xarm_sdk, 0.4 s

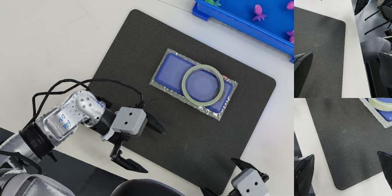R 176 -99 65, 25 79 -56, 92 -38 -12, 83. L 159 46 75, -5 -92 -38, -96 -6 27, 83. Camera 98 25 990, 16 8 -98, 46 -89 0
right.set_servo_cartesian([176.1, -99.4, 65.4, -168.2, -55.3, 58.1])
right.set_gripper_position(850)
left.set_servo_cartesian([158.5, 45.7, 74.8, 145.0, -62.2, -54.5])
left.set_gripper_position(844)

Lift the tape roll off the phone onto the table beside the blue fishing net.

left.set_servo_cartesian([192.8, 40.0, 75.5, 158.3, -54.6, -63.8])
left.set_gripper_position(367)
